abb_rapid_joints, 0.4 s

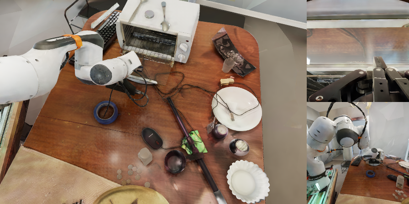R joints -36 58 52 -113 9 174 -84, 663 237 66, 30 64 -71, -91 41 0, 0. Camera 711 -364 836, 3 45 -89, 100 -7 0
MoveAbsJ [-36.0,58.0,52.3,-113.4,9.4,174.4,-83.8], vmax, fine, tool0;
g_MoveTo 0.0;

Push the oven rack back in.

MoveAbsJ [-27.1,59.3,49.2,-106.3,10.1,174.1,-79.7], vmax, fine, tool0;
